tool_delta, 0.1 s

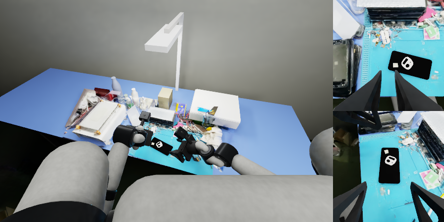R 39 589 330, -70 60 38, 49 1 87, 76. L -103 570 376, 15 83 53, 96 0 -27, 23. Base. Camera 667, 0 72 69, 100 1 0

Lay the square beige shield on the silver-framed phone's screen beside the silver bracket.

R503499494500500500501 L501498498500500500499
